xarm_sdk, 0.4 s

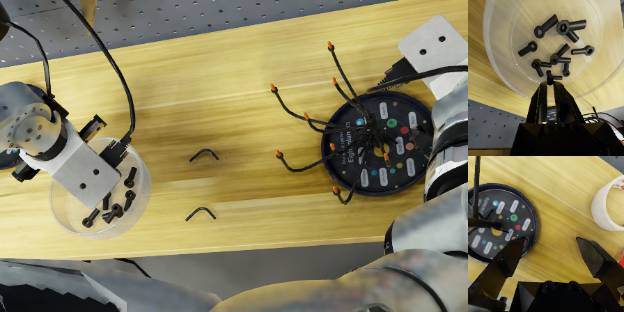R 333 -163 17, 43 23 -87, 59 -80 7, 82. L 262 265 23, 10 14 -99, -81 59 0, 10. Camera -15 -215 697, 37 37 -85, 15 -93 -33
right.set_servo_cartesian([332.5, -162.7, 16.6, 175.2, -28.8, 38.7])
right.set_gripper_position(850)
left.set_servo_cartesian([262.1, 264.7, 23.0, 179.9, 9.7, -126.0])
left.set_gripper_position(100)

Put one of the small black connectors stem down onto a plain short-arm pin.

right.set_servo_cartesian([329.2, -164.0, 13.7, 175.6, -27.9, 38.1])
left.set_servo_cartesian([260.9, 264.5, 43.9, 179.9, 9.6, -126.0])
left.set_gripper_position(33)
